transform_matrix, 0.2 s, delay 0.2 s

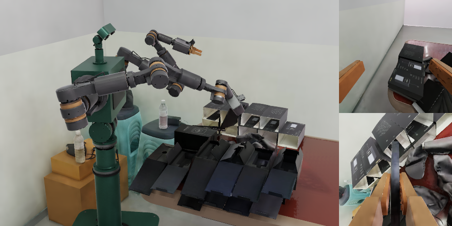R 658 53 227, 31 72 -62, 49 -68 -54, 9. L 457 403 422, 94 -1 -35, -1 -100 -1, 72. Camera 525 -1775 855, -10 93 -34, 99 11 0
right matrix: 0.814 0.491 0.311 0.658 0.135 -0.680 0.721 0.053 0.565 -0.544 -0.620 0.227; gripper: 0.009
left matrix: 0.350 -0.009 0.937 0.457 -0.010 -1.000 -0.006 0.403 0.937 -0.007 -0.350 0.422; gripper: 0.072

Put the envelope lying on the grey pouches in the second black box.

right matrix: 0.816 0.478 0.325 0.655 0.121 -0.691 0.713 0.048 0.565 -0.543 -0.621 0.237; gripper: 0.000
left matrix: 0.349 -0.010 0.937 0.456 -0.011 -1.000 -0.006 0.401 0.937 -0.009 -0.349 0.424; gripper: 0.071
